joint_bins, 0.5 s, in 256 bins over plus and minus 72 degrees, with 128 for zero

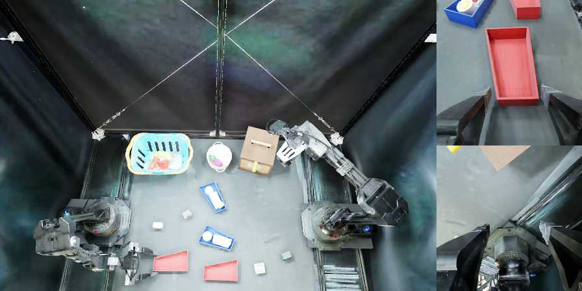R joints -49 -13 10 0 94 0, 208 -282 253, -2 -3 -100, 67 -75 1, 61. L joints -79 16 68 -84 -63 7, -163 240 26, 1 -89 -45, -100 -2 1, 62. Camera -222 7 1252, 43 -1 -90, 1 -100 2

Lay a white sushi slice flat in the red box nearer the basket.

128 128 128 128 128 128 255 116 118 130 113 126 137 255
